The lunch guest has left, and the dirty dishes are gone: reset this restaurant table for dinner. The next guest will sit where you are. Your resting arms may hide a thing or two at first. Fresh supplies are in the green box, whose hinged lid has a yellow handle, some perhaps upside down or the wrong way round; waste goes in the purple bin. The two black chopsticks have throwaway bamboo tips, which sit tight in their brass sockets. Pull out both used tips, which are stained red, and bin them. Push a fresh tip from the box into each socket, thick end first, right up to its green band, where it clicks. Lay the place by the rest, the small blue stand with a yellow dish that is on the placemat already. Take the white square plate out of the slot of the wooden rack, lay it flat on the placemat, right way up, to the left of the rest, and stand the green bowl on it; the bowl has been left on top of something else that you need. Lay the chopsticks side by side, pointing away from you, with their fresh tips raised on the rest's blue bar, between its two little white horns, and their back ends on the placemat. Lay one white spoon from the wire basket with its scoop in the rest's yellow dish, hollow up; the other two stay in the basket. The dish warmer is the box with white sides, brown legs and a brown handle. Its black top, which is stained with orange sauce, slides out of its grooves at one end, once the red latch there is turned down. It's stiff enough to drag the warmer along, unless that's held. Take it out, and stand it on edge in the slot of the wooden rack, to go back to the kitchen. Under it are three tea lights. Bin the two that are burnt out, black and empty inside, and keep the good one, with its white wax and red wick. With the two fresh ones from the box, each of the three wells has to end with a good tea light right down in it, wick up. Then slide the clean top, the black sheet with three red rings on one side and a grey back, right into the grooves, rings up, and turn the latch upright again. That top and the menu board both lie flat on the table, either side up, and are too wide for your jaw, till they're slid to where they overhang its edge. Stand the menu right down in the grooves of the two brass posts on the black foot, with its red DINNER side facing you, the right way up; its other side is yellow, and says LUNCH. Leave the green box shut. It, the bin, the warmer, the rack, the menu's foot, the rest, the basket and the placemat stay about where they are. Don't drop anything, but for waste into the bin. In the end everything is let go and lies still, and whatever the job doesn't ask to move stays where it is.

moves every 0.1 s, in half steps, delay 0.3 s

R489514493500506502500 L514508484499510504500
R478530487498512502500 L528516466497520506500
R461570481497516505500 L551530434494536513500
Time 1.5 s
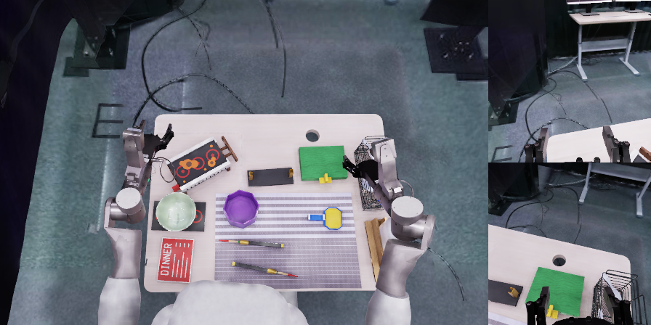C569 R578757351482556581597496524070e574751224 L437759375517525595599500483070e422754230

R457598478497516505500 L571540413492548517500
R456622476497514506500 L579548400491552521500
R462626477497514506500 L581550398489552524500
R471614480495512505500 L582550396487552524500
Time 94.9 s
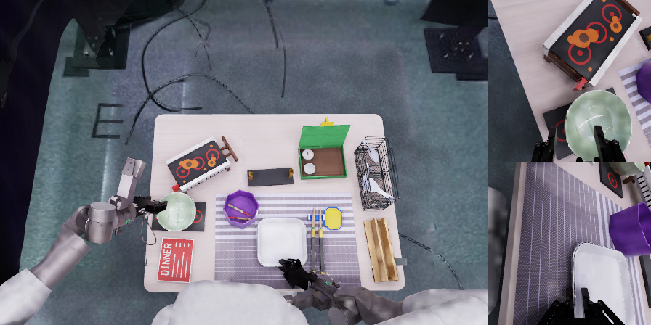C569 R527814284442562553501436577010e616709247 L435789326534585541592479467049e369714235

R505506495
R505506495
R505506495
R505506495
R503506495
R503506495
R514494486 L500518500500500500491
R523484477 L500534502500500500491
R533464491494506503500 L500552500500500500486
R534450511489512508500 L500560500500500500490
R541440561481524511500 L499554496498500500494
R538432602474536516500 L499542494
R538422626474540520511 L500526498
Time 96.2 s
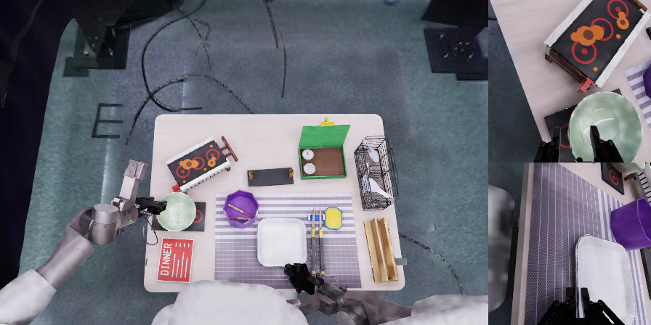C569 R533809280443565550504441581010e619702243 L435798327533584542592480467033e371716235

R536422626476540519511 L502518498
R538424626478540519516 L502510498
R535422622478540519510 L500504498
R539424622478542517506 L500502500500500500467
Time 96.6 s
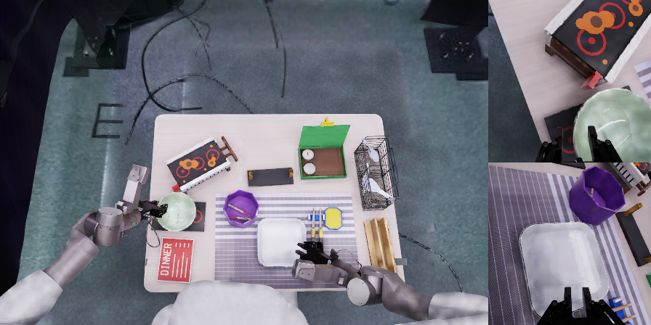C569 R542798300449571549534464587019e622693239 L435804327533585541592480467032e372719236

R539424622478542517500 L500502498500500500467
R533432606484536514500 L500502498500500500480
R523440594489528512500 L500502498500500500494
R513458565491520509500 L500502498500500500494
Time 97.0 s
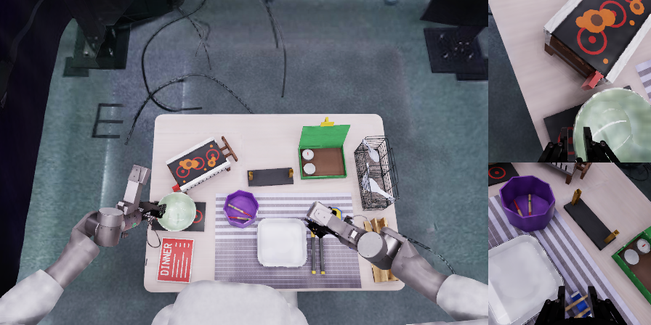C569 R550786321455575548563489577029e622690239 L435804327533585542592480467006e373720236

R509466549497514506500 L498502498500500500494
R502478530499508504500
R501482522498504502500
R498488514
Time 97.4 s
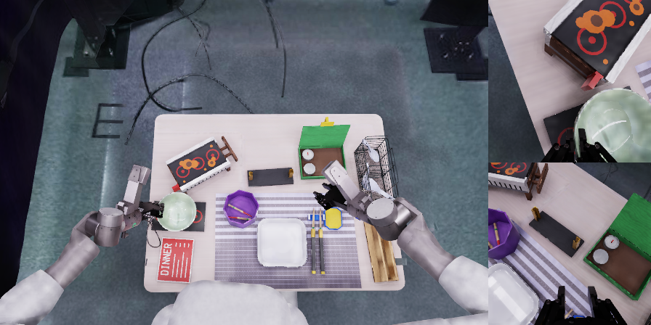C569 R555778334458576549575499566029e622690242 L435804327534584542592480467006e373720236

R497490510
R495494505
R495494505
R495494505
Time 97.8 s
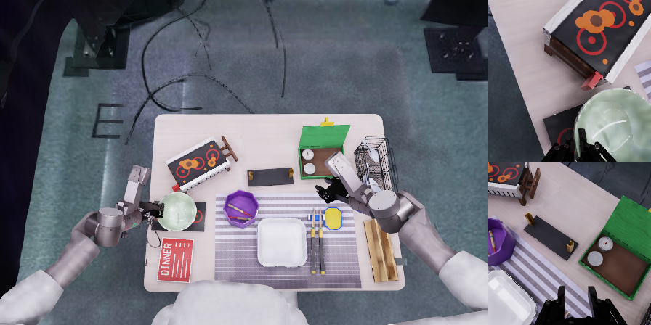C569 R555777336459577549576500564029e622690243 L435804327534584542592479467006e373720236

R495494505
R495494505
R497494505
R498496502
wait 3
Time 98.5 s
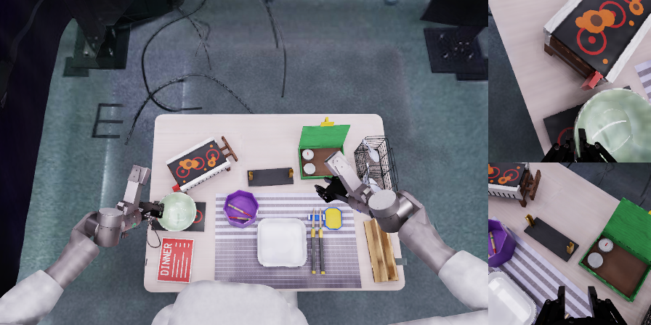C569 R555776337458577549576500565029e622690243 L435804327534584542592479467006e372719235

L500478500
L500456500
L544428496502514498494
L583412488504526497494
L617416486503534495494
L631430484503540495494
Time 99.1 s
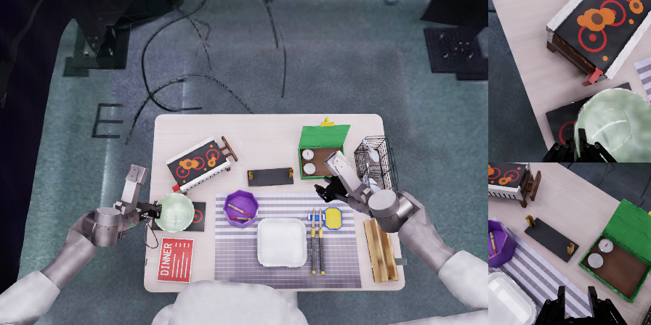C569 R555776337458576549576500565029e622690243 L438797324534586538591480462006e372719237

L641446484503542495494
L645454486505542495494
L649466485503544494494
L647474484503544494494e556516597
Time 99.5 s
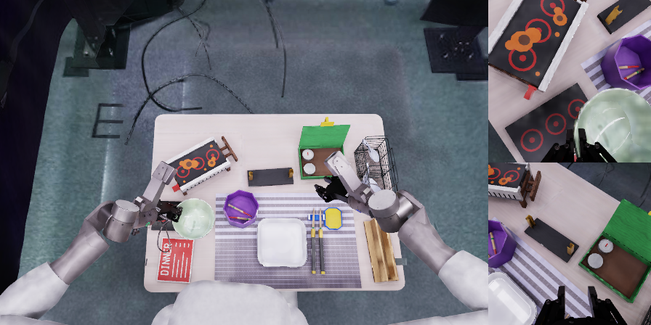C569 R555776337458576549576500565029e622690243 L462787319543586527577481440006e377723246

L644484488503542495494e561504607
L642492490504544497494
L642502488502544498494
L638510489502542498494
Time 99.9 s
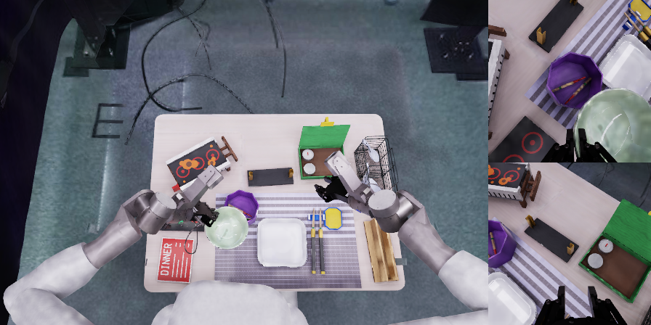C569 R555776337458576549576500565029e622690243 L489785315551585513555479419006e390728263

L634524493502540498494
L633534496502538498494e610460592
L601546500502530500494e594466568
L567554503502522502494
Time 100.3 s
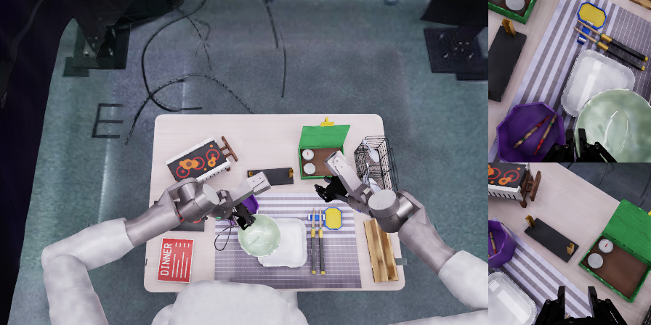C569 R555776337458576549576500565029e622690243 L513789312553585499533479408006e405727278

L533548504502510500494
L516536500
L508522499
L511512494
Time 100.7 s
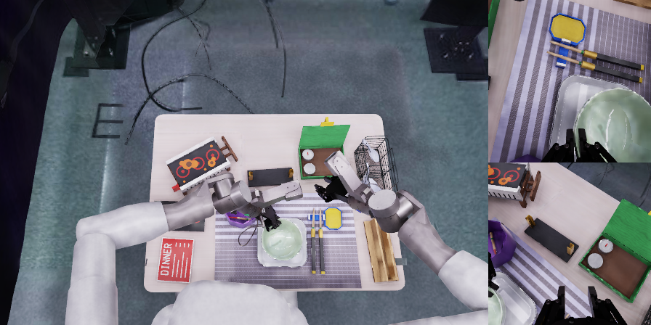C569 R555776337458576549576500565029e622690243 L527801313552585492518480404006e419723288

L512502496
L507500495
L505498495
L505498495
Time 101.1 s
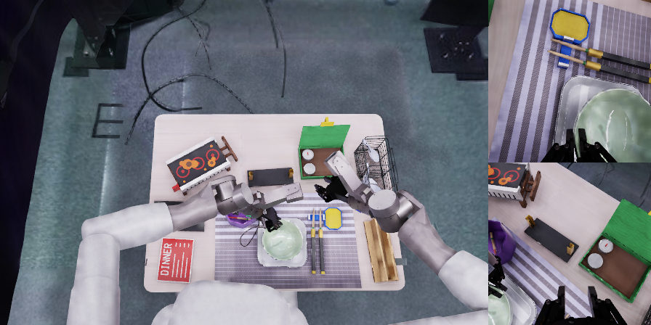C569 R555776337458576549576500565029e622690243 L528804313552585492518480404006e421724288

L505498495
L505498495
L503498495
L503498495
L504498497
L504498497500500500522
L504498497500500500522
L504498497500502500517
L504494499
L504494501
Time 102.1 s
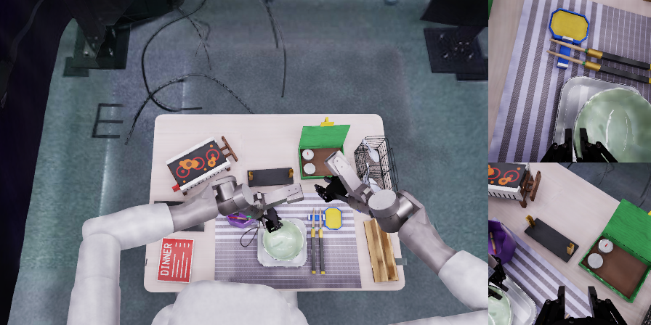C569 R555776337458576549576500565029e622690243 L527804312552585492518480404024e421724287

L505492505
L505492503
L505492503
L505492503
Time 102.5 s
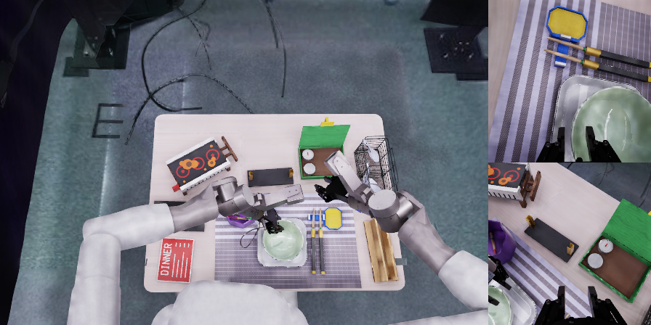C569 R555776337458576549576500565029e622690243 L527805312552585492518480404026e422724288

L505492503
L505492503
L504494501
L504496501
L502498500
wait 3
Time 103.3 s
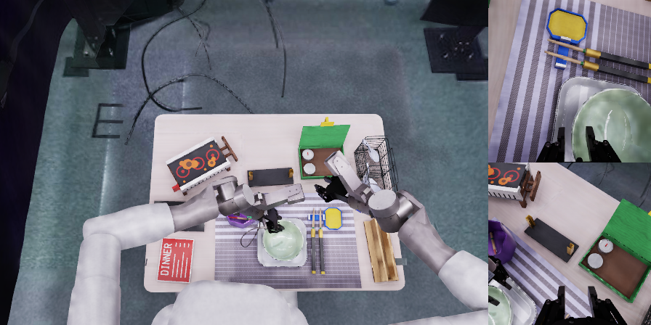C569 R555776337458576549576500565029e622690243 L528804312552585492517480404026e421724288

L500476502
L500452502
L460446518505496493494
L417454530508492487494
L378480541512490484495
L371494542514490482500
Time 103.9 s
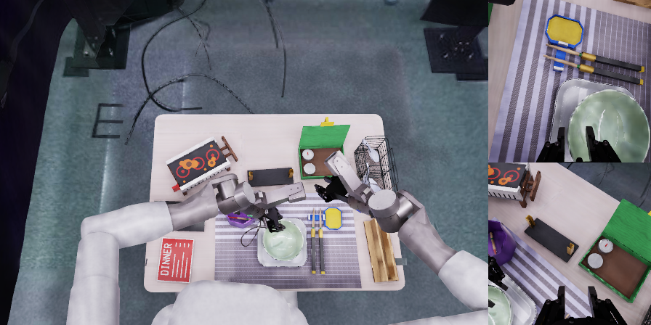C569 R555776337458576549576500565029e622690243 L524796313555583494518481403023e412721286

R481502511502502502495 L362506539512490482492
R464504519502504502495 L360508536512490484493
R424512533503502504500 L360510538512488484490
R399518546505504503500 L362510535512488484494e431486423
